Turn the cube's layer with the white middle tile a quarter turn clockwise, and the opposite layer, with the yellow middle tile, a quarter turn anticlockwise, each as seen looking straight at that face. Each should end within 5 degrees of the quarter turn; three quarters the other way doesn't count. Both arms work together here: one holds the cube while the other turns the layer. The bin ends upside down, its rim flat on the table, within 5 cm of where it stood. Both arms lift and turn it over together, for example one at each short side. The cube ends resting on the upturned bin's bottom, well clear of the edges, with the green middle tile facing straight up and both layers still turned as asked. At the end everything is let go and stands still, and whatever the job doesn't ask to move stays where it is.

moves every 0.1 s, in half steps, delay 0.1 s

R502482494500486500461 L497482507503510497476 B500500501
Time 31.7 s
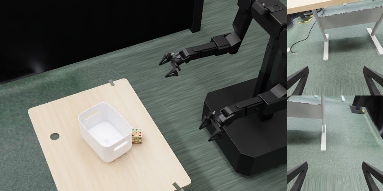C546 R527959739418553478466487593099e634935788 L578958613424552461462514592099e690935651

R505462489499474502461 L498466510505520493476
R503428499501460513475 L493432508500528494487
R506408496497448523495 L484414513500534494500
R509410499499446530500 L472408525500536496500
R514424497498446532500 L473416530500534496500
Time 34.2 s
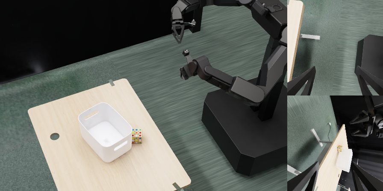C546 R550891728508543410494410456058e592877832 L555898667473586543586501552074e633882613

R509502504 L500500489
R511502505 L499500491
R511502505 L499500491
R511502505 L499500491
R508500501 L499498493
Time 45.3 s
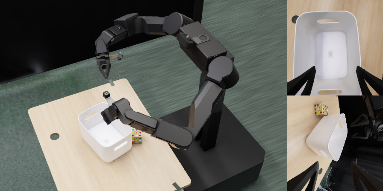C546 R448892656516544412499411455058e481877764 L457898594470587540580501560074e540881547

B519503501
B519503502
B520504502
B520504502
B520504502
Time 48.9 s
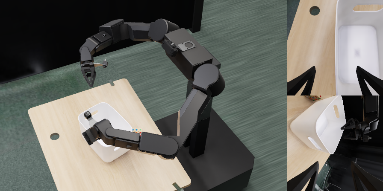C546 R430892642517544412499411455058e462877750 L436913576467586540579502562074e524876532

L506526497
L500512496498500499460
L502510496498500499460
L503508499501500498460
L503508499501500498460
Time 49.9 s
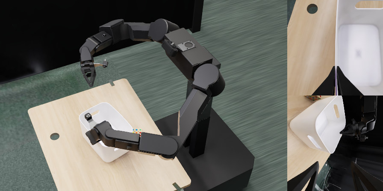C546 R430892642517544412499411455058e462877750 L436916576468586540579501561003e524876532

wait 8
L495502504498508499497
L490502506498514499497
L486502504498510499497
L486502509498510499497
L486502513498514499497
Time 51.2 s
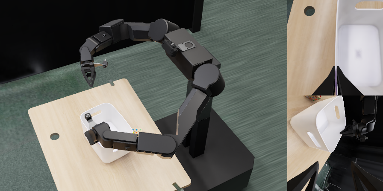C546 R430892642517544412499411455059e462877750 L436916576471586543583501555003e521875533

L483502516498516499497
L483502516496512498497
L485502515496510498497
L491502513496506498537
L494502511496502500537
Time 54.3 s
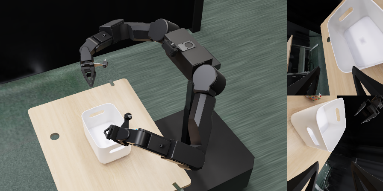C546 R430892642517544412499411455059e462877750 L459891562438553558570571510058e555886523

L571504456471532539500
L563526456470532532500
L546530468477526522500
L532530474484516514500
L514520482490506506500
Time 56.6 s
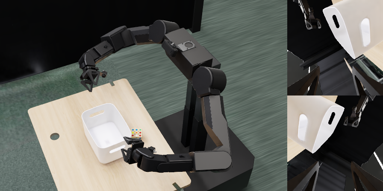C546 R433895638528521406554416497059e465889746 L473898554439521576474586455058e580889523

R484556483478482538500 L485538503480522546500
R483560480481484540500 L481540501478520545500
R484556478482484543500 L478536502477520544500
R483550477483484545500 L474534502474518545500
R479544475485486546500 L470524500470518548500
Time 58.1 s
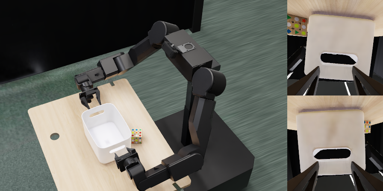C546 R435921629543530415590495544059e463912717 L470922560459530586411509455058e554908536

R498498495 L490490502499502511500
R501500498497498505500 L490498502500502509500
R498508499498496512500 L488478505493504514500
R499510502500496513500 L489480503493504514500
R494496494 L489480503498502512500e494508490
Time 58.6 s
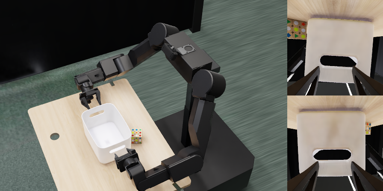C546 R435922628543531415589498545059e463915716 L469923560459532586411506455058e554911535

R498498495 L490496502500502509500
L496498495498502508500
L492494498499500506500
R497502505 L492488503499502506500
R496498503 L492484503501502507500
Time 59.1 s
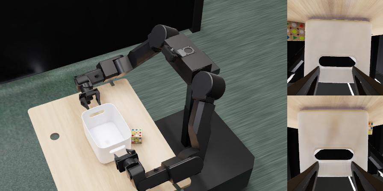C546 R435922627543530415589499545059e462917716 L469924560458532585411503455058e554913534

R496498503 L492482503501502507500
R496498503 L492482503499502506500
R496498503 L493482501499502506500
R496498503 L493482501499502506500
R496498503 L495486502
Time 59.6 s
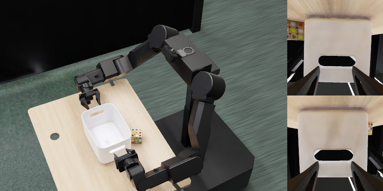C546 R435922627543530415589499545059e462917716 L468923560458530585411502455058e554913534

R496498503 L496490503
R496498503 L499496502
hold
hold
hold
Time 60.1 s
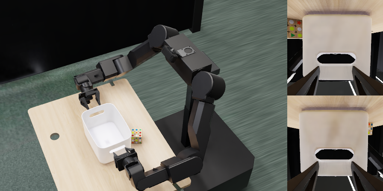C546 R434922627543531415589500545059e462916717 L468921560458530586410501456058e554912534

hold
hold
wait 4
R506508489 L493508510
R509514480 L487516520499500502500
R514512473495500497500 L484512526
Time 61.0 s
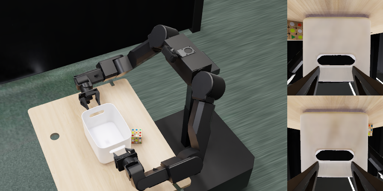C546 R434922627542533415590500544059e462917716 L468923560458533585410500455058e553912534

R520514467494498494500 L486508531506500506500
R520518470497500494500 L491514525
R517522477 L494514524
R520520479499500493500e511516488 L494518524
R521518477e508512489 L496516525
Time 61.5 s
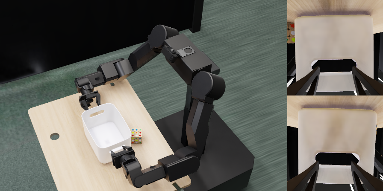C546 R435923623541531414590502544059e463920712 L464924565457533584410498456058e551915538

R519516485500496496513 L499512520505500498513
R520514488499496497513 L500510518505502498513
R517510489499498497508 L501508516504502500507
R515510488 L500506513
R517510489 L500506513
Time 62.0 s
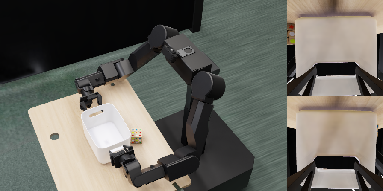C546 R435924622541532414590501543071e463920712 L464924566457533584411498455070e551916539

R517510489498498495500 L500508513
R515496490494498494500 L500496513509500500500
R511480492489498494500 L499482511512500504500
R506458492481498492500 L501462507516502508500
R506444492480498491500 L499444506519500510500
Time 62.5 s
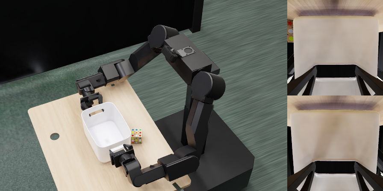C546 R437922621542526413590500544071e464921712 L464922567457526586411500455070e551917539

R505440491480498491500 L498442504517500511500
R506442492479498493500 L501442503519502512500
R505464496488498498500 L501466503510502507500
R502482496e493492505 L501490503
R501488498e493492505
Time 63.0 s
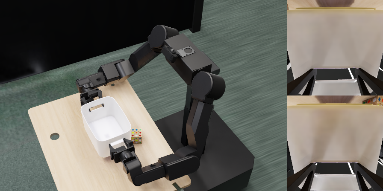C546 R438912620544509411590499544070e464921712 L464912568455510589411500455070e551917539

R500496500 L499496502
R498490499 L499496502
R498490499 L499496502
R500490500 L499496502
R500492500 L499496502
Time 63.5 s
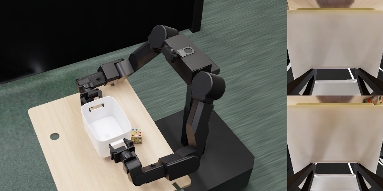C546 R438912620544510411590500544070e464920712 L464912568455510589411500455069e551917539

hold
hold
hold
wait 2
R500502500505500491500 L500500500506500494500
R501502498507500483500 L500500500509500487500
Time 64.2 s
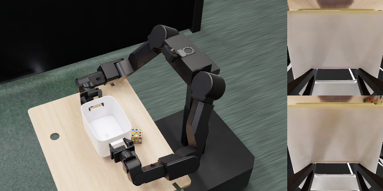C546 R438910620544509411590499544070e463919713 L464911568455510589411501455069e551916538

R502508501515500472500 L502502501517500473500
R502508501518500457500 L502500501526500459500
R505516503524498454500 L504504502526500455500
R503514504526500450500 L504506502525500452500
R505512503523500451500 L504504502527500453500
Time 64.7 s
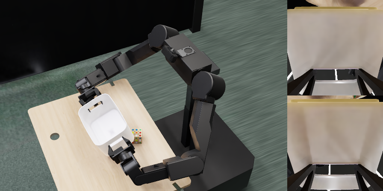C546 R437910619545503411582460541070e459912719 L463911568457504590418539458069e555909531

R504510505523500453500 L504502502527500453500
R503506506523502451500 L502500501527498453500
R504506505523502451500 L503500504526498455500
R505504507523500453500 L503498504524498454500
R506506506523498451500 L504498502523500451500
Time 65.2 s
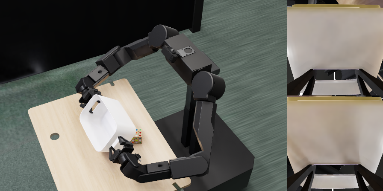C546 R436910619543499410553419526070e458907725 L462911568455500589447581474069e559903527

R507504504525498452500 L504496500523500453500
R504500505524498454500 L503494499523500453500
R503496504524498454500 L500494500524500454500
R501496503524498454500 L500494500524502454500
R501494503523498453500 L500494500524500454500
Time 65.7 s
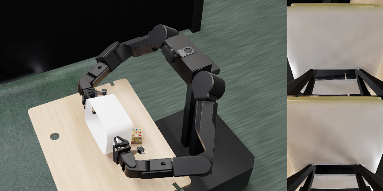C546 R436912620543499410507400504070e457903729 L462912569455500589492600496069e561898523

R501496503523498453500 L499492497523500453500
R499494502523498453500 L500494500523500453500
R496494503524498454500 L498494499524500454500
R495496502524500454500 L498498499524500454500
R495500502523500453500 L496500498524500454500
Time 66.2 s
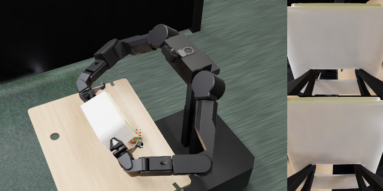C546 R436911620544500410461410481070e454898730 L462911569455500590538590519069e560893521

R493512501523500453500 L493512496523500451500
R488526498524502450500 L490524497524498450500
R481536497528506451500 L488532498523496449500
R480540494530506452500 L487536495520494449500
R481540492530506452500 L486534493518492449500
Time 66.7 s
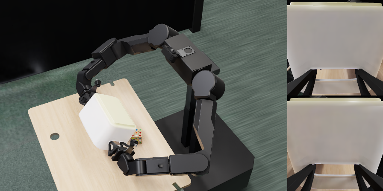C546 R437915621545502411427443462070e452896728 L463915570456502590574557535069e556891521

R481540492531508453500 L486534493518492449500
R481544492534508452500 L486534493518494449500
R483546493534506452500 L486538493516494448500
R484566492531506467500 L484552492506494458500
R486586493530506482500 L486570493496494469500
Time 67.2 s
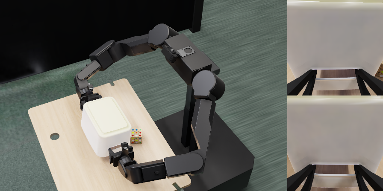C546 R437922621545511411412489454070e450896724 L463924569456512589590510543069e551891522

R489578494517506489500 L488564496499496481500
R489558494503504495500 L490548497505496496500
R492544494498504495500 L490538497
R497540494501504494500 L496536500
R497530496501504494500 L498530499
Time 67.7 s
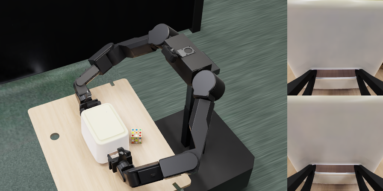C546 R435934620544518412411497454070e449898719 L461934569457518588590503543070e546893524

R497524501501504494500 L501522498
R497520501501504494485 L501516498502498496485
R497520501501504494485 L501516498502498496485
R497522501501504494491 L499514497501496498491
R498520499500502496500 L499512497
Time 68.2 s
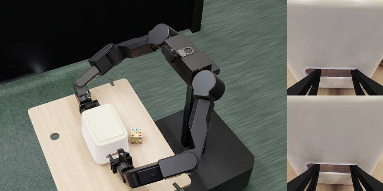C546 R435935620544518412411497455055e450898719 L461936569457518589590502543054e546893525

R501518498 L499512497
R501516498 L501512498
R500510500 L498506499
R498506499 L499506502
L500504500
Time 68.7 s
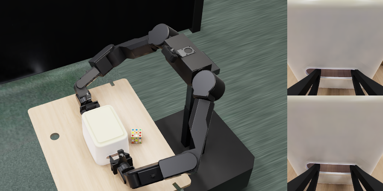C546 R435938620544517412411499455055e450899718 L461938568457519588590501544054e546894525

hold
L500504500
hold
L502504501
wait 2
R494504511501502498505 L505504491502502501505
R491508518501502498505 L509506482502502501505
R480508537502502501511 L514506465499498497511
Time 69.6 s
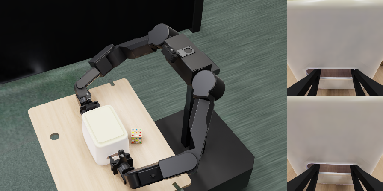C546 R435938620545516412411499455057e450900718 L461938569457516589590502544057e546894525

R468508551504502502509 L522504446495498497509
R462504555504504502508 L523500440494498499508
R456500558507508504500 L521496439493496496505
R461496543507508504500 L511490454492496498500
R471494525504506505500 L501488469493496501500
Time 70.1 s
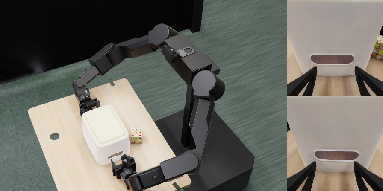C546 R434939627546515413412500453068e450899720 L465939563457515589590500543069e547893524

R476492515503504504500 L500492478
R478492516 L500490478
R478492516503504504500 L500490478
R478492516503504504500 L500490478
R481496515 L500492482
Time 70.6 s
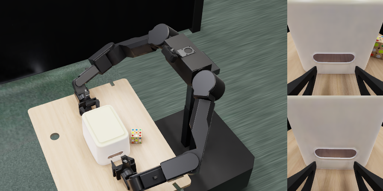C546 R432938628545516412411500454069e450898721 L465938561457516589590500544069e548892524

R487500511 L501496489
R497504505
hold
hold
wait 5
R523486521500502500513 L502478501491500520507
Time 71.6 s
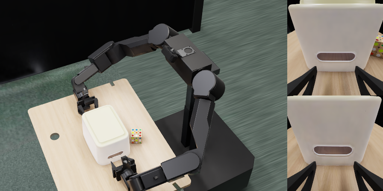C546 R430938629544517412410500455069e450896724 L466937559456517588590501545069e549891523

R547472543502504501513 L505456503482500543507
R583466566503504504508 L519434512477504556500
R605464567503502504500 L523428521476506562500
R625456555503498504500 L529432531476508562500
R628450545501500503500 L531432532473508563500
